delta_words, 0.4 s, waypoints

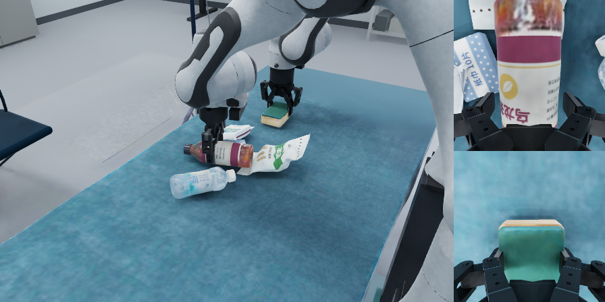R 170 593 1130, 2 100 -1, 87 -2 -50, 55. L -35 587 877, 1 100 1, -25 1 -97, 80. Camera 621, 0 55 83, 100 0 0

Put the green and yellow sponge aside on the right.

R left 6 down 8 away 4 tipaway 1 tipleft 1 open 26 L left 4 down 5 away 1 ccw 1 tipleft 1 close 40
